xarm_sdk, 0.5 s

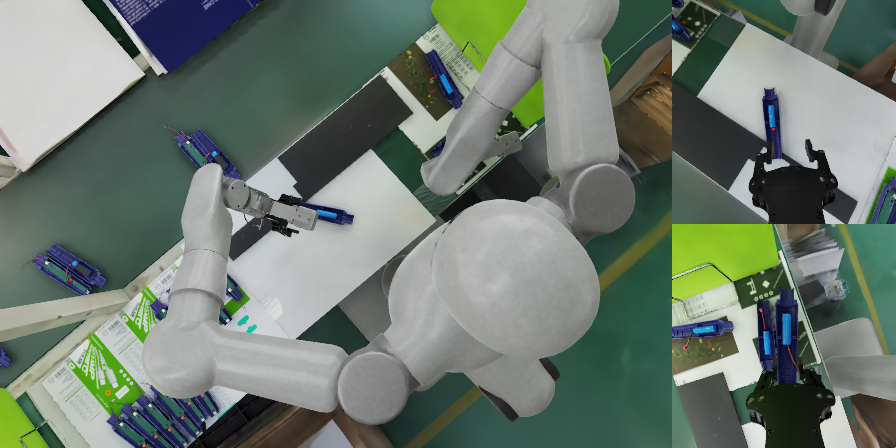R 173 -242 89, -3 -43 -90, -95 28 -10, 31. L 320 152 90, -42 -29 -86, -56 83 -1, 54. Camera 187 141 1274, 5 -4 -100, -64 -77 0
right.set_servo_cartesian([173.0, -242.5, 88.7, -173.6, -24.7, -109.0])
right.set_gripper_position(372)
left.set_servo_cartesian([320.4, 151.9, 89.8, -179.6, -31.0, -146.2])
left.set_gripper_position(646)

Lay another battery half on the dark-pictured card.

right.set_servo_cartesian([164.9, -253.3, 60.6, -175.6, -26.9, -104.3])
right.set_gripper_position(0)
left.set_servo_cartesian([323.2, 127.3, 85.8, -180.6, -33.2, -143.4])
left.set_gripper_position(653)
